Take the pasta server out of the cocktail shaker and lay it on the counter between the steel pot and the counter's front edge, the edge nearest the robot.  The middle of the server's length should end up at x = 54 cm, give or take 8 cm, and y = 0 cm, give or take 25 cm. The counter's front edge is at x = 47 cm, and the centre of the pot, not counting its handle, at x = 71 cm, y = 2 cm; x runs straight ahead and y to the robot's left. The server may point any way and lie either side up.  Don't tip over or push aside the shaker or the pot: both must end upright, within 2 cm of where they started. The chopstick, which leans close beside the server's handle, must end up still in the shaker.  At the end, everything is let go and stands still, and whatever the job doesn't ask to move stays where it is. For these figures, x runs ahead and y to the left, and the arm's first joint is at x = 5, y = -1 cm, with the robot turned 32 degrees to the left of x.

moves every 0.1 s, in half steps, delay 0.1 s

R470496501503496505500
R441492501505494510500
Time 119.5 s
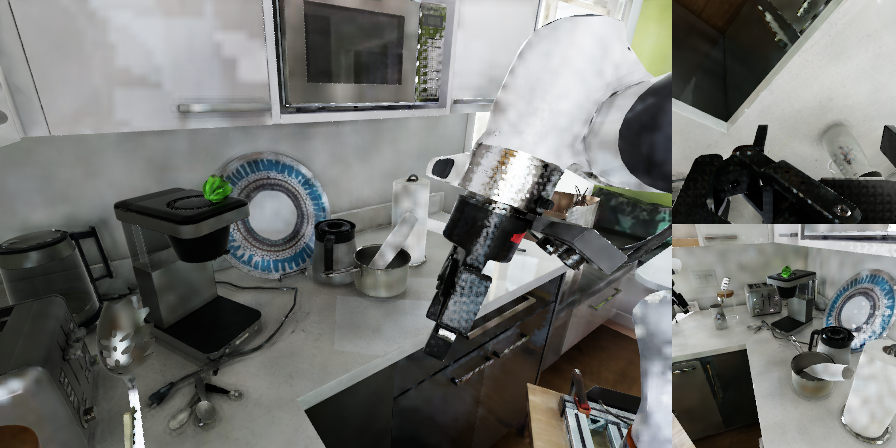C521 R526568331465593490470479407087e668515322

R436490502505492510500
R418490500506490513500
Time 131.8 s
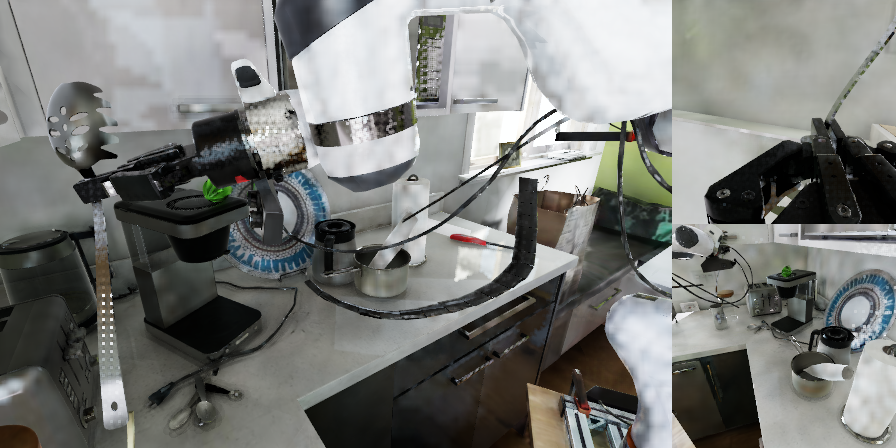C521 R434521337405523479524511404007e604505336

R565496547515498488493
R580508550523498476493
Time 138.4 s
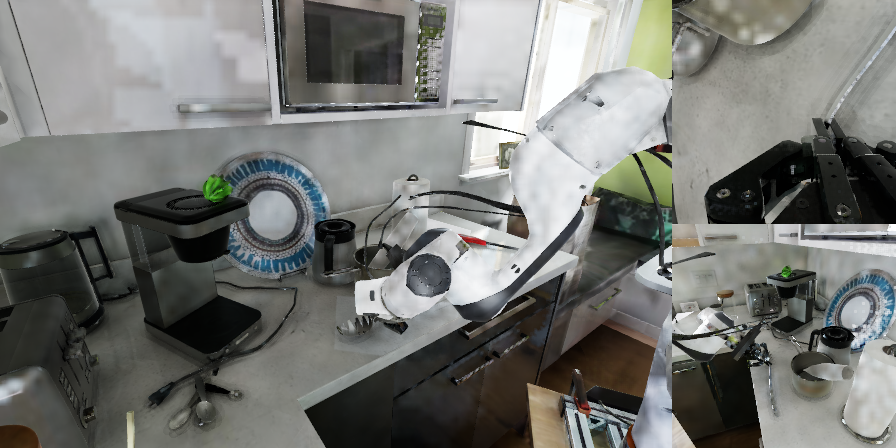C521 R524628426486571569568557454007e609504347

R490508480497492503493
R490504480497492503493
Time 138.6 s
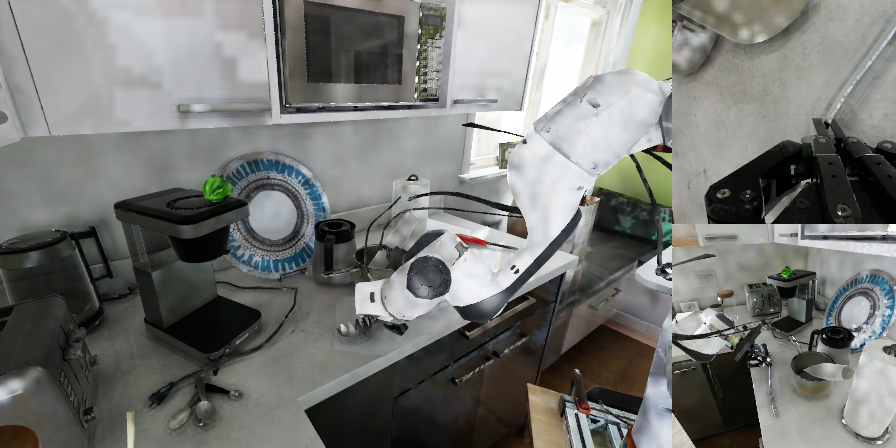C521 R524629426486571569568557454007e609504348

R491504478497492503493
R491504478497492503493
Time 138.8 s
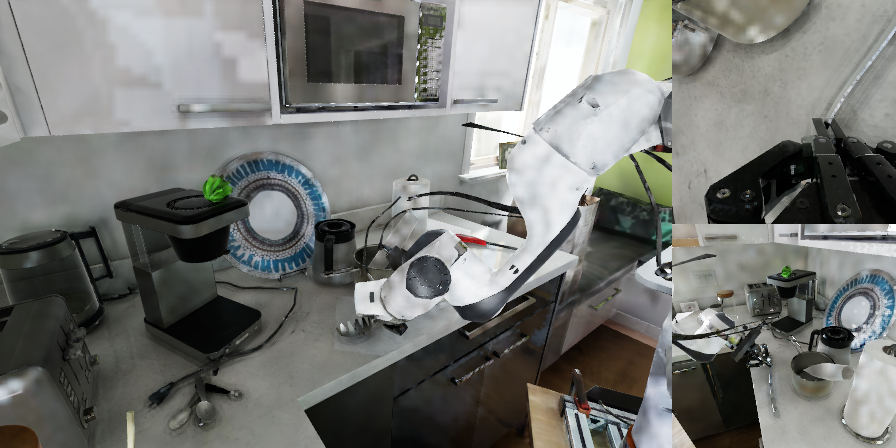C521 R523629426486572568568557454007e609504348

R494504481499492504493
R499504485
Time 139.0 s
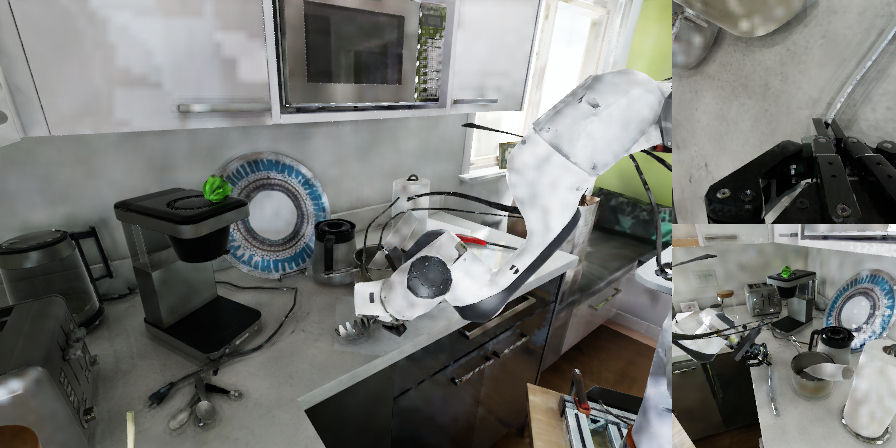C521 R522629425484572568568558455007e608504348

R503504491
R507504492
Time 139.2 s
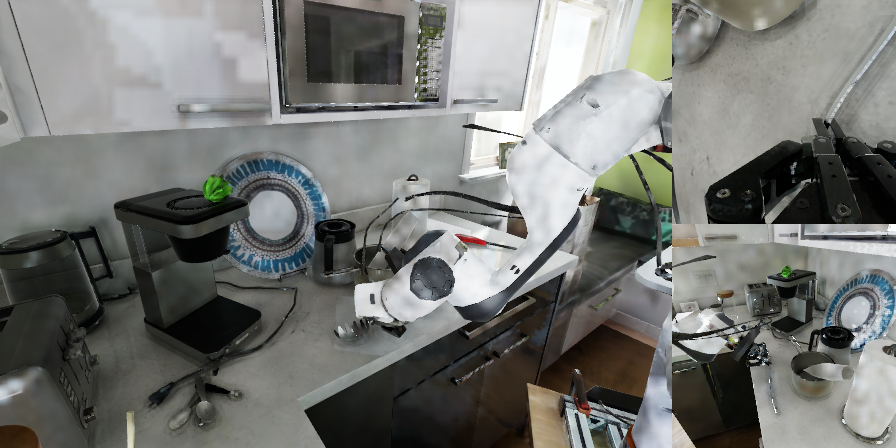C521 R522629424482572568569558456007e608504348

R506502494
R506500496
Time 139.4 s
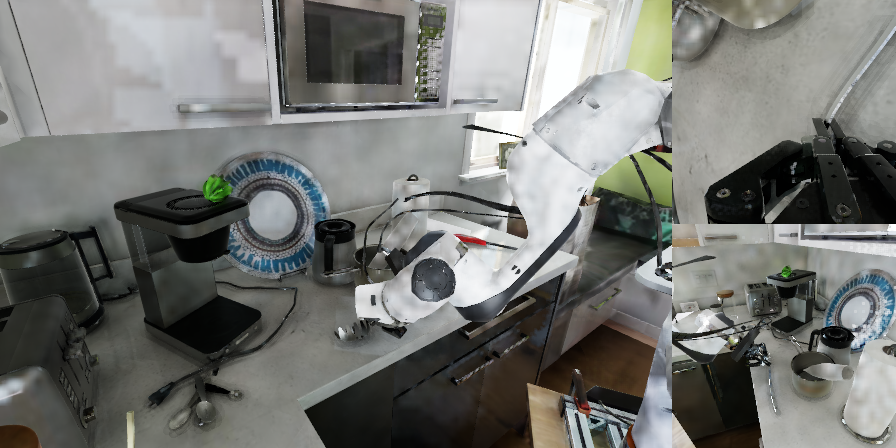C521 R522629424482572567569558457007e608504348

R505498497
R504498499
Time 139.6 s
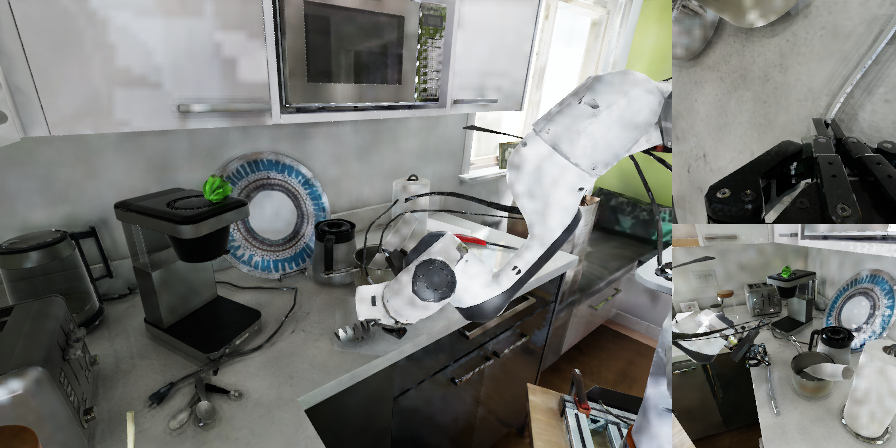C521 R522630423482572567569558456007e608504348

R504496499
R503496499
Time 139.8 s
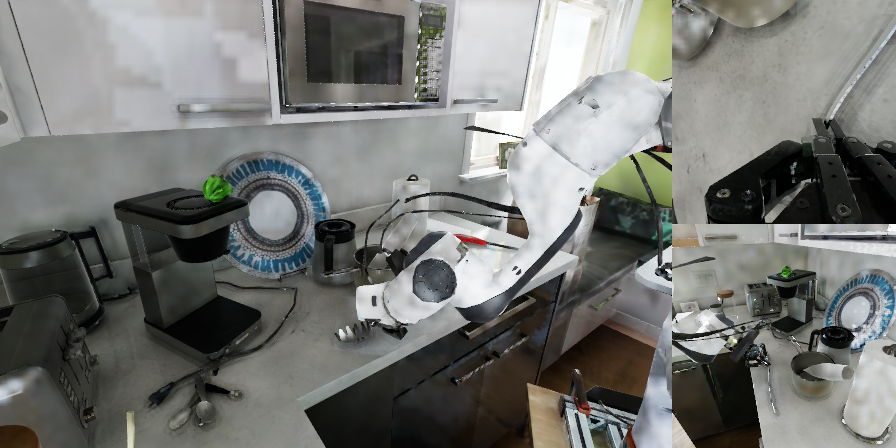C521 R522630423482572567569558456007e609504348

R502496501
hold
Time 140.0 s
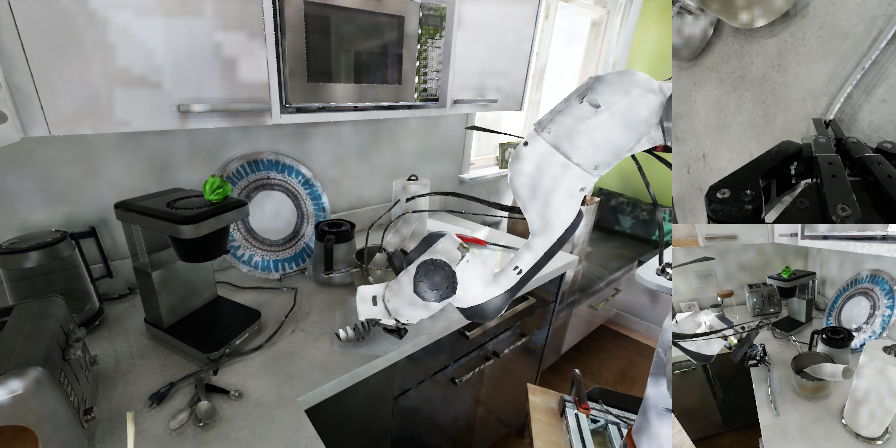C521 R522630423482572567568558456007e609504347

hold
hold
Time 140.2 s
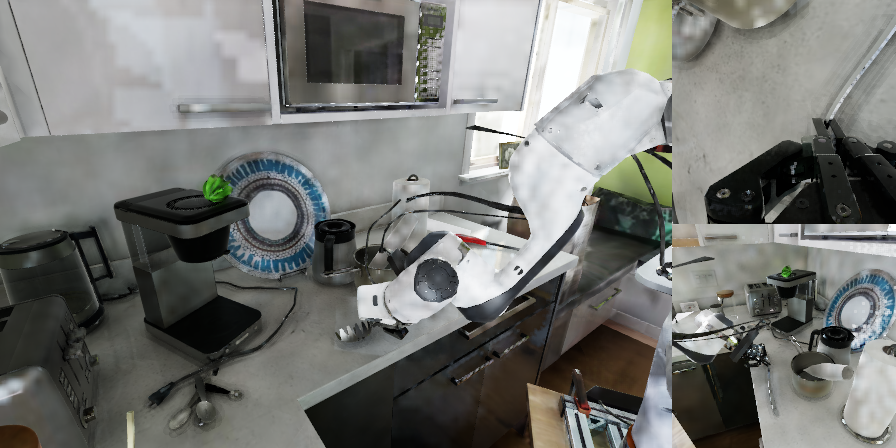C521 R522629423482572567568558456007e609504347

hold
R499498502501500498528
R499498502501500498528
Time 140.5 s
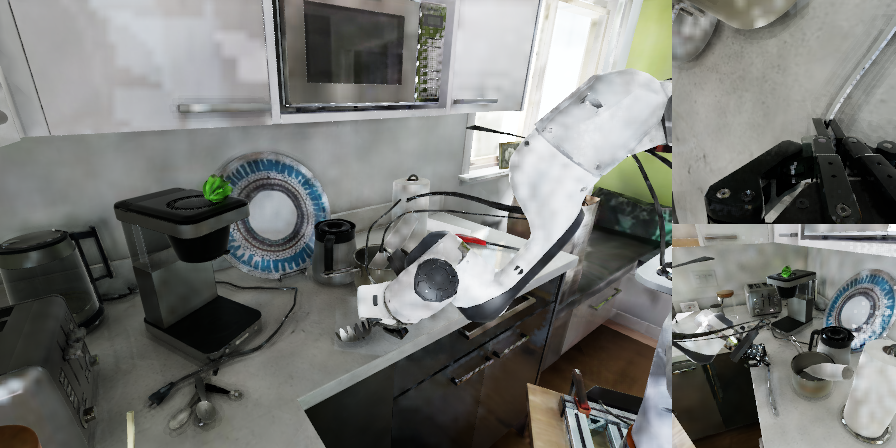C521 R522629423482572567568558456007e609504347

R499498502501500498528
R499500502501500498524
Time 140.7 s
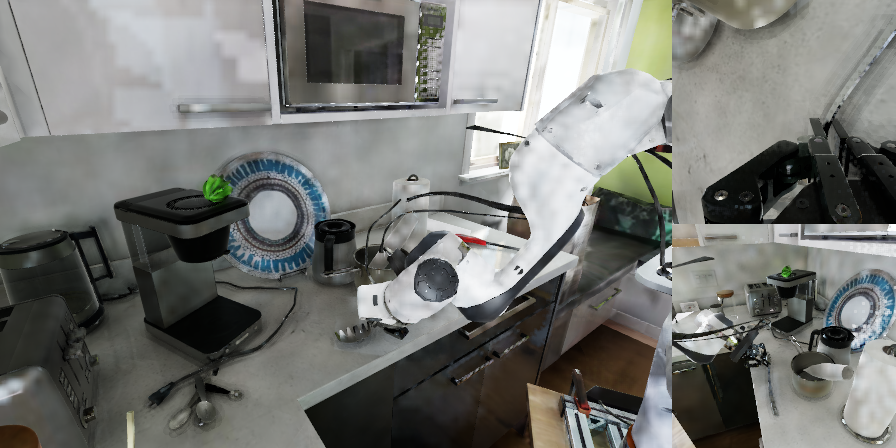C521 R522629423482572567568558456020e609504347

R500500500501500498514
R500502500501500498505
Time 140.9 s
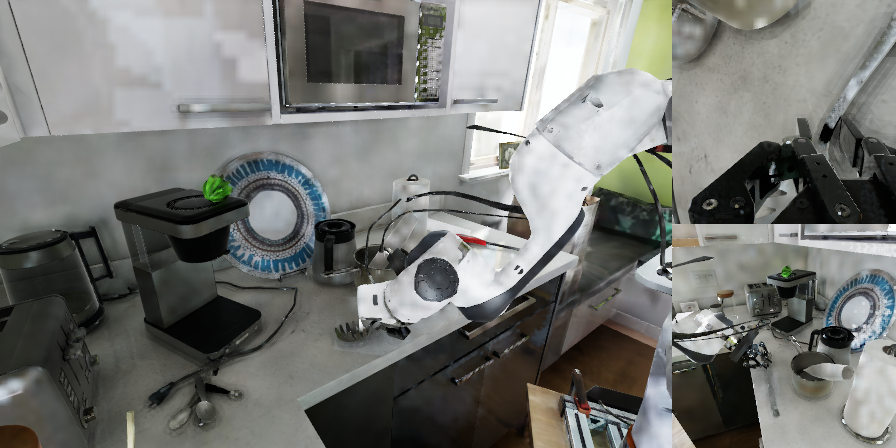C521 R522629423482572567568559456033e609504347

hold
hold
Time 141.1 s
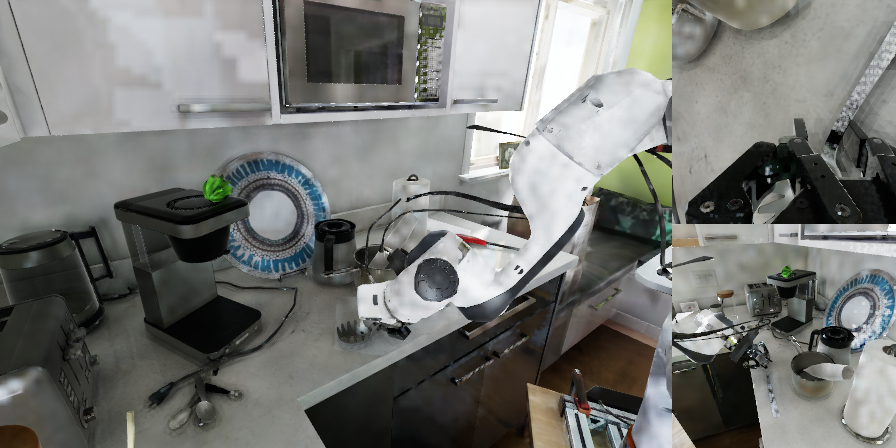C521 R522629423482572567568559456035e609504347

hold
hold
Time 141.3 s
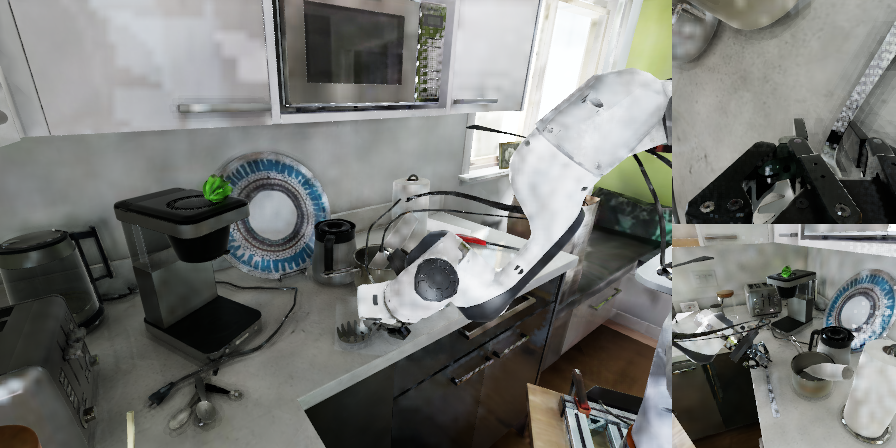C521 R522629423482572567568558456035e609504347

hold
hold
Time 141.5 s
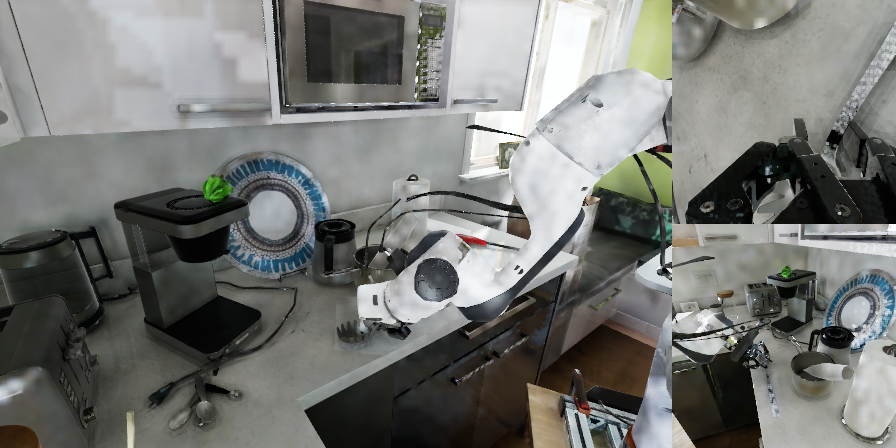C521 R522629423482572567568558456035e609504347

hold
R506480483
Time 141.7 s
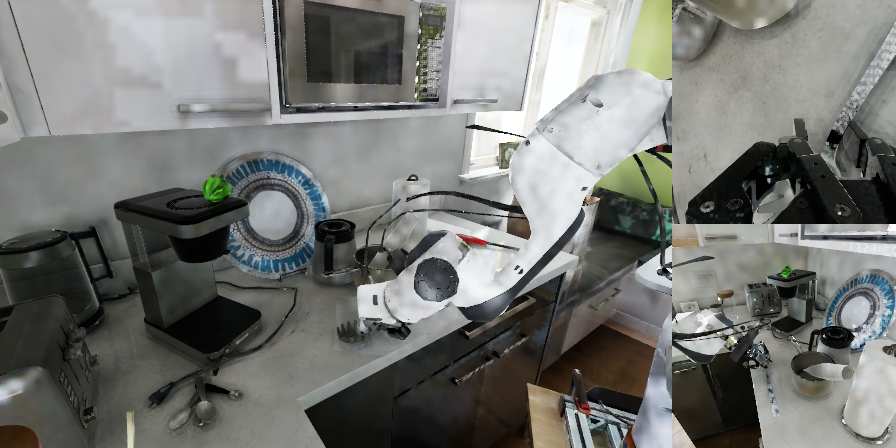C521 R522629423482572567569558456035e609504347

R509460465
R515420444
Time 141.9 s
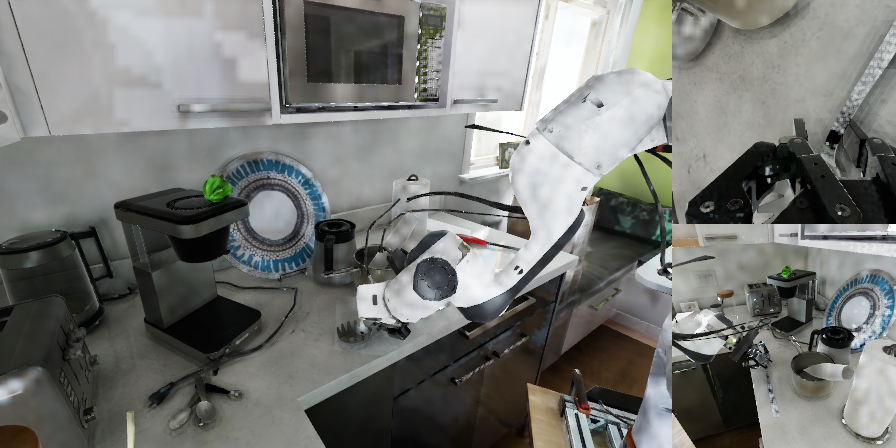C521 R522629423482572567569558456035e610504346

R523384430
R527364431
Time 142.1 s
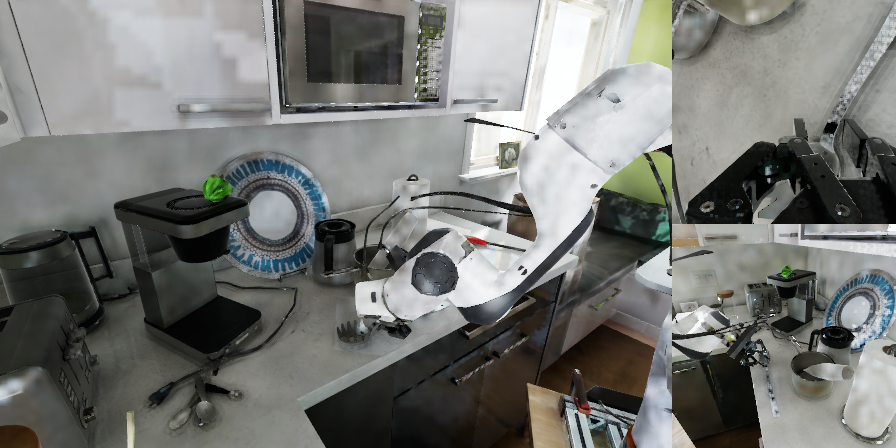C521 R522625419483573566569557455035e613503343

R534358437
R531398458
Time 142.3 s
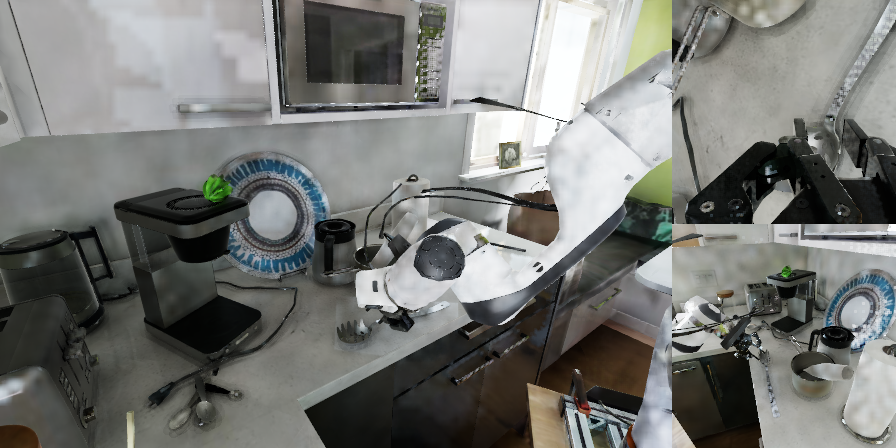C521 R522613413483573566569557455035e622502334

R527442475
R521478488
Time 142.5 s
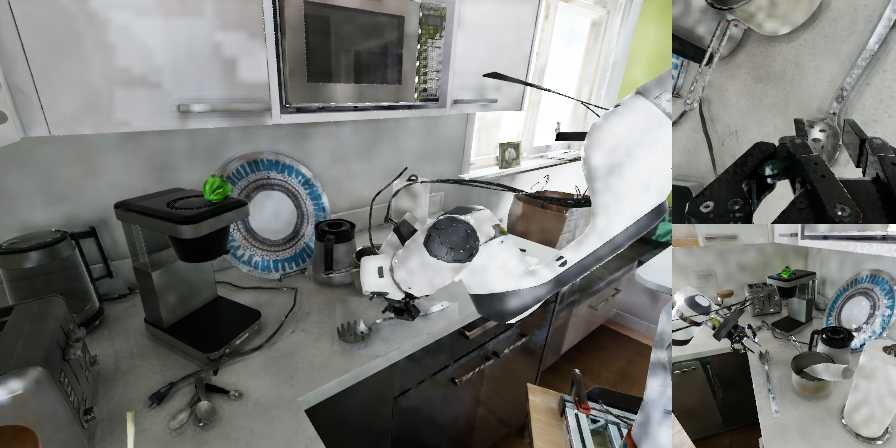C521 R524607411482572567569558456035e627502330

R514498496
R507502498
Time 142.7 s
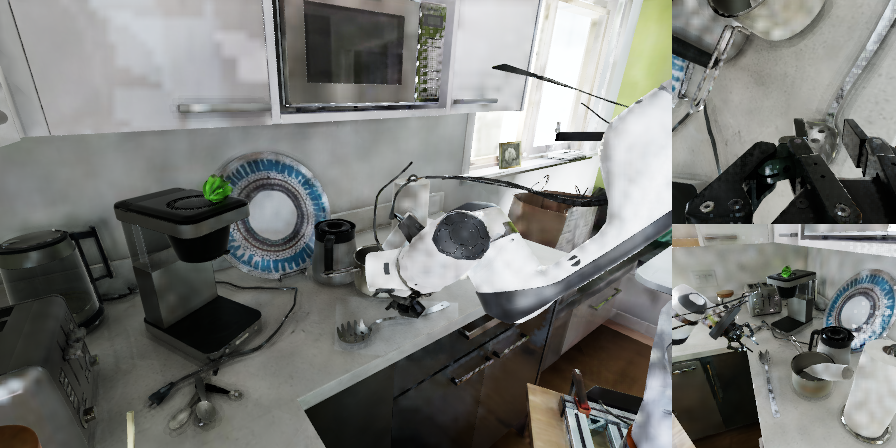C521 R525605410482572568569558456035e630502328

hold
hold
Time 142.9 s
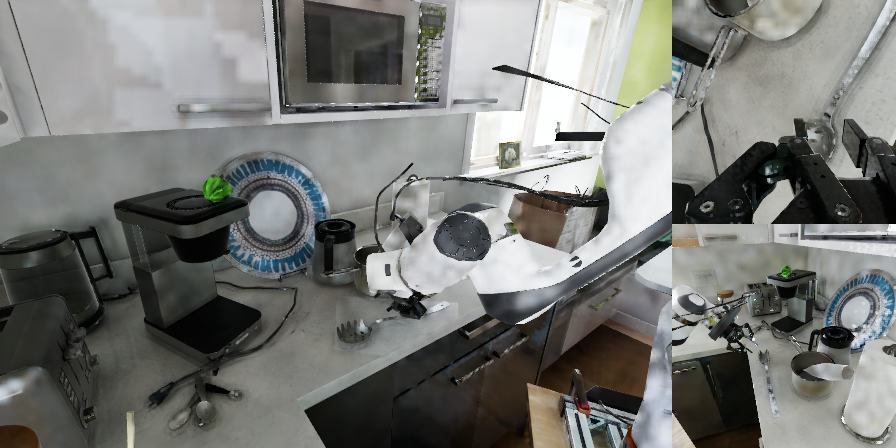C521 R526606410482572567569558456035e631502328

hold
hold
hold
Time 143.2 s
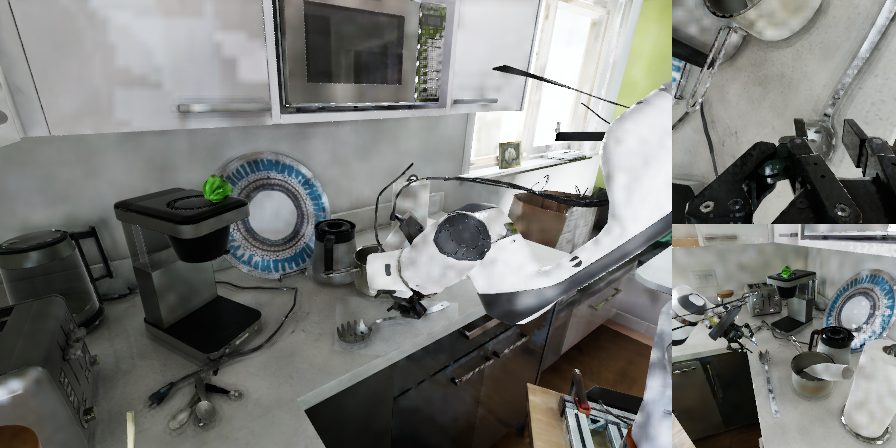C521 R526606410483572567569558456035e631502328

hold
hold
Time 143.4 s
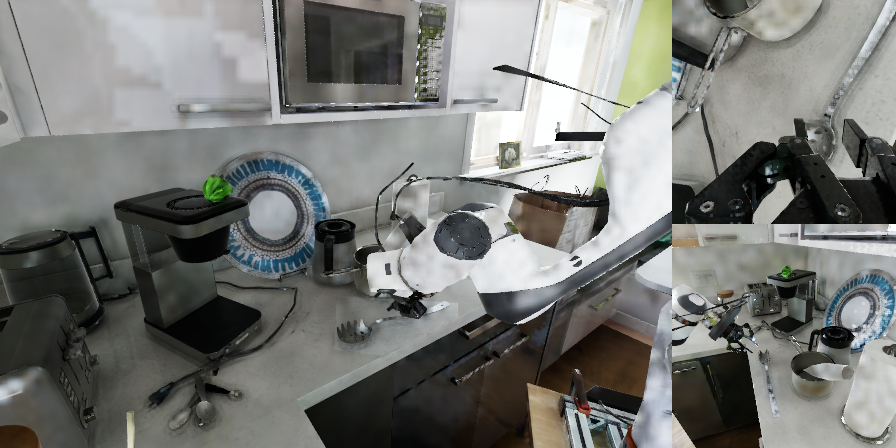C521 R526605410482572567569558456035e631502328

hold
hold
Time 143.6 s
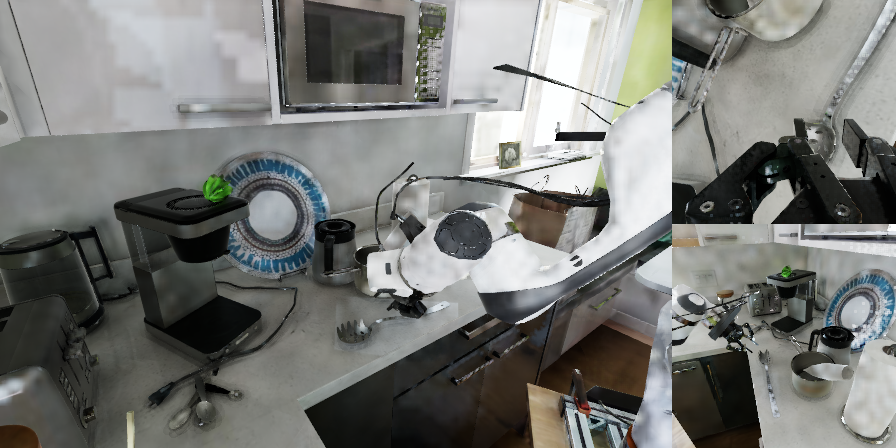C521 R526605410482572567569558456035e631502328

hold
hold
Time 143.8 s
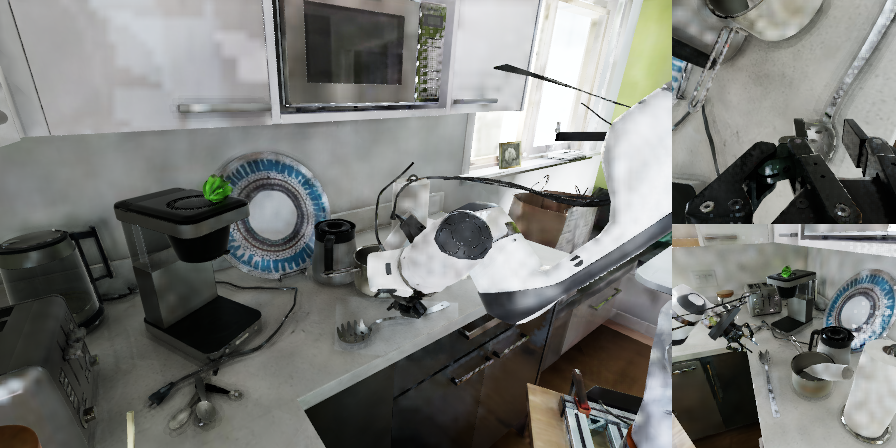C521 R526605410482572567569558456035e631502328

hold
hold
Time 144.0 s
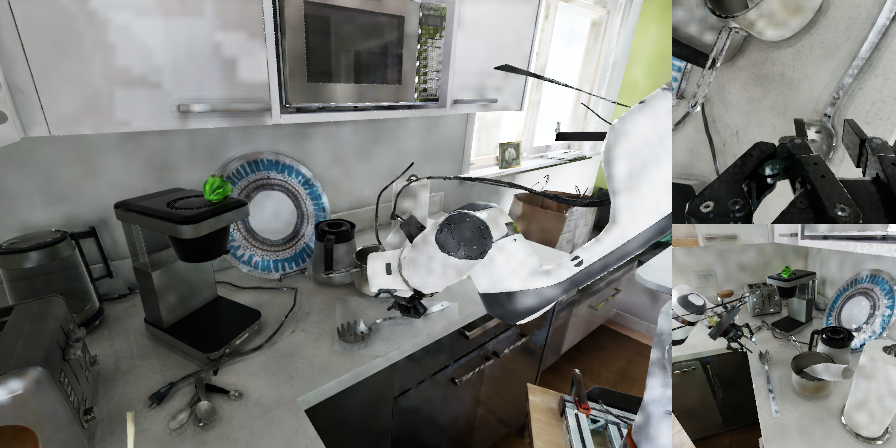C521 R526605410482572567569558456035e631502328

hold
hold
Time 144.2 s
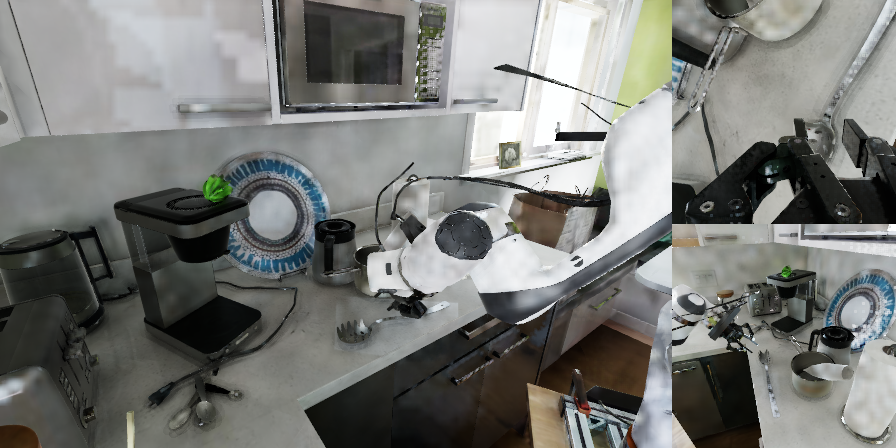C521 R526605410482572567569558456035e631502328

hold
hold
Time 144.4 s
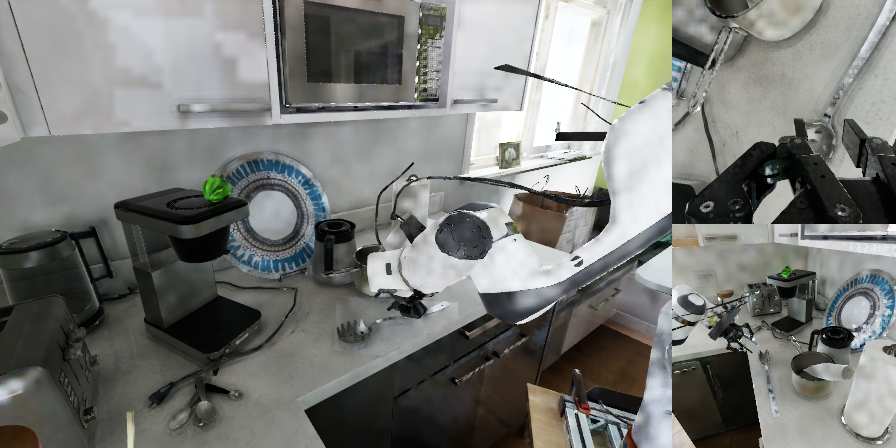C521 R526605410482572567569558456035e631502328

hold
hold
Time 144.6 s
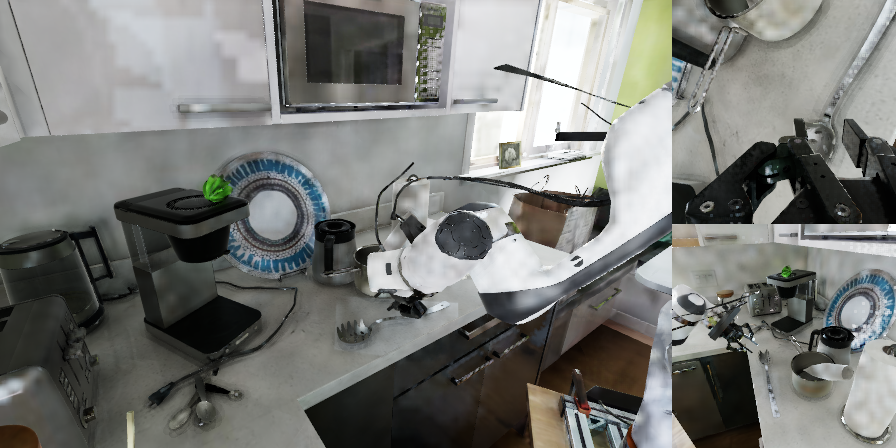C521 R526605410482572567569558456035e631502328

done
